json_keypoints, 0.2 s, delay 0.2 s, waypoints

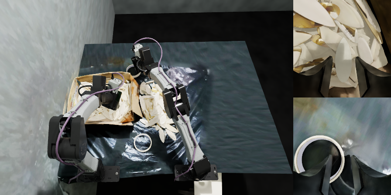R 624 44 28, 69 41 -60, 51 -86 -1, 36. L 351 174 51, 41 -30 -86, -47 -88 9, 43. Camera -48 -10 918, 45 1 -89, -1 -100 -1
{"right": {"points": [541.3, -5.5, 99.9, 609.7, 67.8, 28.2, 638.2, 19.4, 27.9]}, "left": {"points": [302.0, 210.5, 154.4, 336.0, 146.5, 53.8, 365.5, 201.6, 48.3]}}

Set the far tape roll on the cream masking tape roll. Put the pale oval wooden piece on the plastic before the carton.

{"right": {"points": [540.2, -5.3, 98.8, 609.7, 65.0, 25.2, 636.6, 15.9, 25.0]}, "left": {"points": [303.0, 210.6, 154.3, 337.5, 147.2, 53.5, 366.5, 201.9, 48.2]}}
